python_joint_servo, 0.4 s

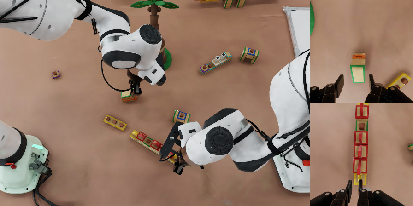R joints 55 5 37 -153 -37 167 65, -42 -74 93, 9 22 -97, 88 -47 -3, 17. L joints -30 20 -34 -126 23 126 2, 244 105 97, -2 25 -97, -99 -14 -2, 50. Camera -236 -6 1048, 40 2 -92, 0 -100 -2
right.servo_j([0.958, 0.091, 0.643, -2.675, -0.642, 2.918, 1.136])
right.gripper.move(0.017)
left.servo_j([-0.524, 0.355, -0.585, -2.191, 0.409, 2.203, 0.034])
left.gripper.move(0.050)

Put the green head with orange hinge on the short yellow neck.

right.servo_j([0.979, -0.086, 0.681, -2.756, -0.301, 2.888, 0.865])
left.servo_j([-0.527, 0.398, -0.585, -2.148, 0.416, 2.181, 0.032])
